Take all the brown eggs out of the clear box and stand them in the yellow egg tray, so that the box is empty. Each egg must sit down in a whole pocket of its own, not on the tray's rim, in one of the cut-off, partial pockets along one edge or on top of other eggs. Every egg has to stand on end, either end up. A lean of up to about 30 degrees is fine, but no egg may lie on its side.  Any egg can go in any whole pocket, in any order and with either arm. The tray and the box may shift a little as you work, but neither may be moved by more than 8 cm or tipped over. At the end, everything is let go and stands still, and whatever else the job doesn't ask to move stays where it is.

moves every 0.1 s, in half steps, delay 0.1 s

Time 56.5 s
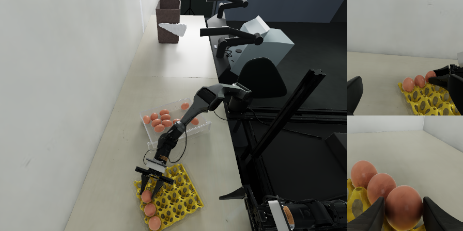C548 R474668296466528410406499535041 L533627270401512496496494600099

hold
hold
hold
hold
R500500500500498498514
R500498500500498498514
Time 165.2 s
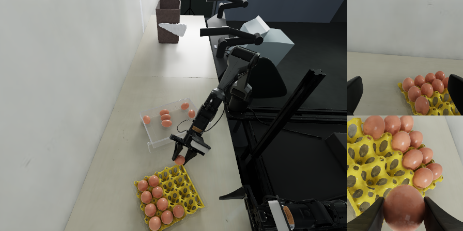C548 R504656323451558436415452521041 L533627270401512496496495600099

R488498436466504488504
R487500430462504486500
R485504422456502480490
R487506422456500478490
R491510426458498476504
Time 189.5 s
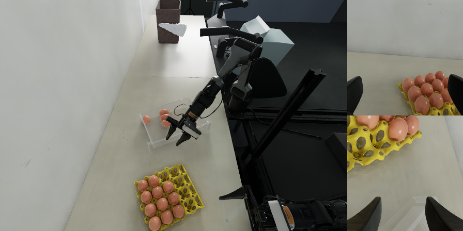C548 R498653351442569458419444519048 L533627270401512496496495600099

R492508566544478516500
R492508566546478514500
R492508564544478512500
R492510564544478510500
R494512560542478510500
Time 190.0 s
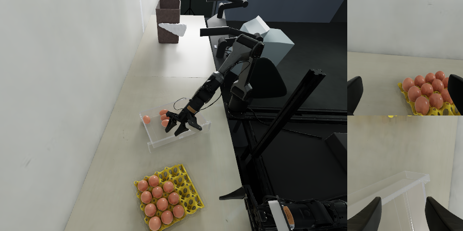C548 R496654364440574470426434486048 L533627270401512496496495600099

R496512558542478508500
R496512558544478508500
R494510558546476508500
R494512556544476504500
R494512556544474502500
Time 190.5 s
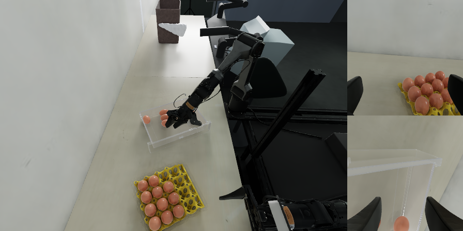C548 R496656375440578483436440452048 L533627270401512496496495600099

R494514554544472500500
R494512552542472498500
R494512548538472496500
R494512546536472492500
R492512542532472490500
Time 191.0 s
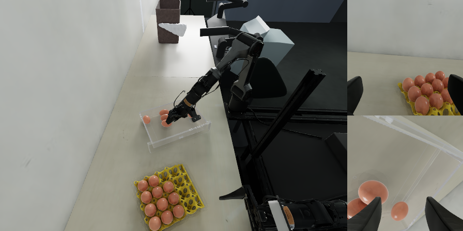C548 R496658385445583492448459425048 L533627270401512496496495600099

R492514536528474490500
R494514526520480490500
R494516522514488490500
R494516522510492492500
R494516522508494492500
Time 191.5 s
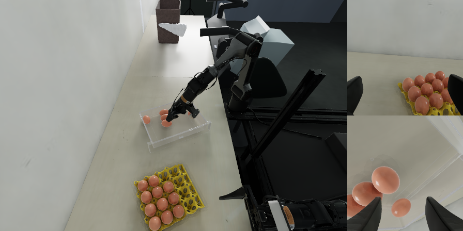C548 R495659389449586495457470415048 L533627270401512496496495600099

R496516522508494492500
R496516520508494492500
R494516520508494492500
R494514514504498494500
R496512510
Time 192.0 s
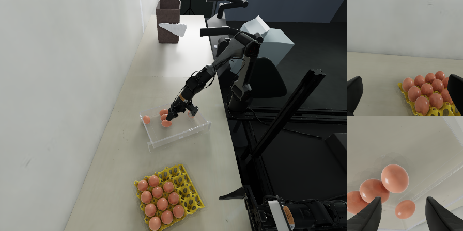C548 R495660392453588496461475412048 L533627270401512496496495600099

R496510506
R496510506
R496508506
R496508506
R496506504
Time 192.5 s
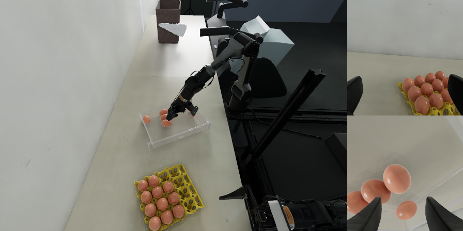C548 R495661393453588497460475412048 L533627270401512496496495600099

R498504502
hold
hold
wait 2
R494514496510490498500
R490530492520480494500
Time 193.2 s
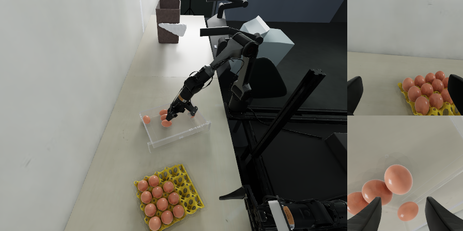C548 R494662393454589497459476412048 L533627270401512496496495600099

R488536492528472494500
R490536494534466496500
R490534496536466496500
R488534498536466498500
R488532500530472496500
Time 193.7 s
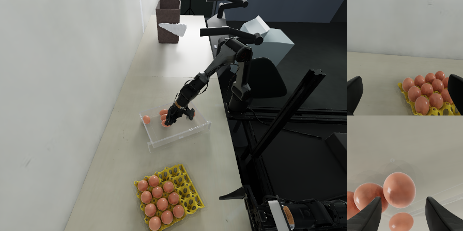C548 R492670392457590507478497402048 L533627270401512496496495600099

R490532502526478496500
R490528502518486496500
R492524502512490498500
R494518500506494498500
R496514498
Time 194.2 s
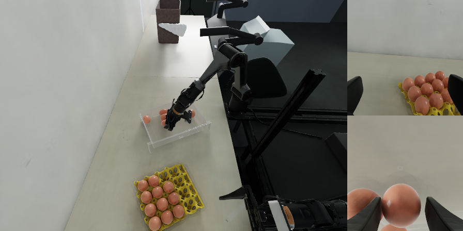C548 R490676392459590513488509401048 L533627270401512496496495600099

R496508498502498500486
R496504498502498500486
R496500498502498500493
R498500498502498500493
R504480498498500506493
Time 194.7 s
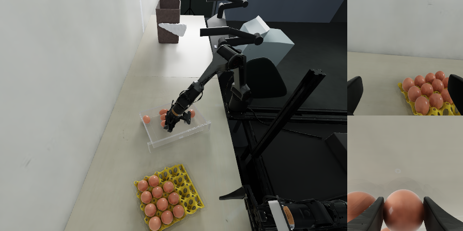C548 R489677392459590514488509401042 L533627270401512496496495600099

R506460496496500510490
R508440492486508520490
R506426488478514526490
R502426484472518528490
R498428478468518528490
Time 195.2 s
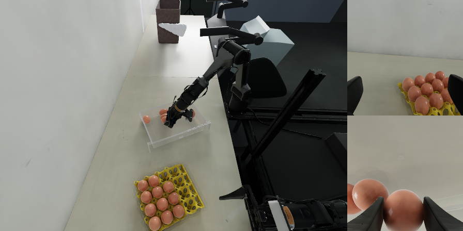C548 R490666392450586510477497403042 L533627270401512496496495600099

R494434476464518528490
R492436474464518526490
R494456478474510518490
R498472484484502510490
R502486490492498506490
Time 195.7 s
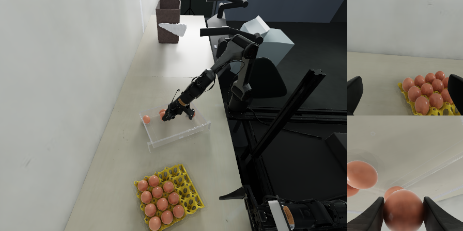C548 R489658390440580502468478408042 L533627270401512496496495600099

R502490490496496504490
R502490492
R502490492
R502492492
R500496494
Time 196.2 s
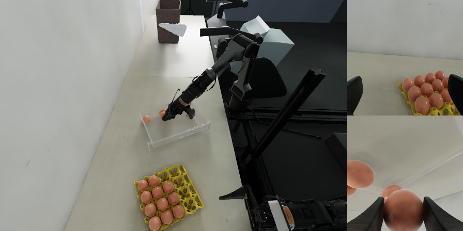C548 R489657389439580500470477408042 L533627270401512496496495600099

hold
hold
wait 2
R500496472486504502490
R500492444474506504490
R501490424462510504490
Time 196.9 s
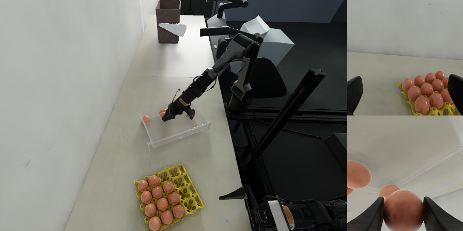C548 R489657386438579496469471410042 L533627270401512496496495600099

R499490418456512502490
R497492420452514500490
R495492422450516498490
R495496424450516494490
R495498424452516490490
